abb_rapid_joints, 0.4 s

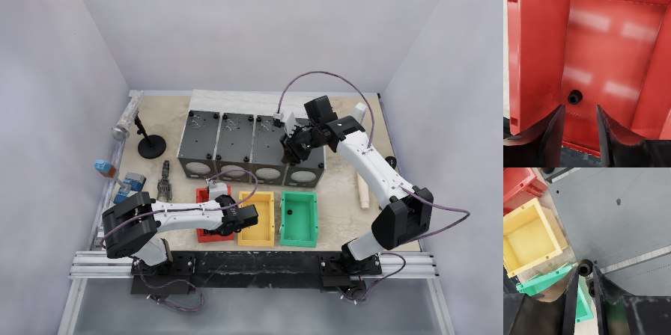R joints 22 89 83 -54 -32 -29, 297 -92 215, 18 65 -74, 89 -43 -16, 16. L joints -69 88 47 -60 -35 -83, 129 152 48, 47 33 -82, 25 -94 -24, 31. Camera -143 22 970, 47 -1 -88, 0 -100 1
T_ROB_R: MoveAbsJ [22.4,88.6,82.6,-54.2,-31.8,-29.2], vmax, fine, tool0;
T_ROB_R: g_MoveTo 16.2;
T_ROB_L: MoveAbsJ [-69.0,88.2,47.3,-59.8,-34.9,-83.0], vmax, fine, tool0;
T_ROB_L: g_MoveTo 31.2;

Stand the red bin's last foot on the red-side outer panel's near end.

T_ROB_R: MoveAbsJ [22.4,88.6,82.6,-54.2,-32.8,-29.3], vmax, fine, tool0;
T_ROB_R: g_MoveTo 11.3;
T_ROB_L: MoveAbsJ [-69.1,88.4,47.1,-60.4,-35.4,-83.7], vmax, fine, tool0;
T_ROB_L: g_MoveTo 31.8;
